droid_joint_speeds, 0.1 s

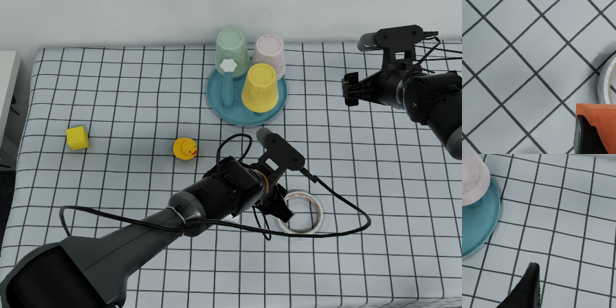R joints 7 97 -72 0 29 2, 457 -249 183, 64 6 -77, 9 -100 -1, 82. L joints -51 109 -76 3 34 -3, 298 -58 92, 28 -33 -90, -76 -65 1, 29. Camera 34 29 845, 41 -3 -91, -7 -100 0

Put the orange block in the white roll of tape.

[0.00, 0.00, 0.00, 0.00, 0.00, 0.00, 0.17, -0.31, 0.27, -0.25, 0.32, 0.02, -0.59, 0.76]
